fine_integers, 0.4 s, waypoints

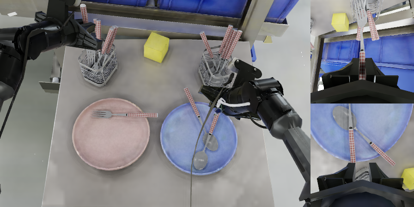R 367 -183 102, 32 15 -93, 32 91 26, 24. L 499 154 249, 70 -39 -60, 48 88 -1, 9. Camera -2 8 860, 44 -3 -90, 1 -100 3
36673,-18260,10206,5284,27809,3093,2353,49897,15399,24905,5466,21639,-2890,915

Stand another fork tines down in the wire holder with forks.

35101,-18593,8673,5334,28683,2560,2256,50408,15810,27068,5112,20982,-2746,0
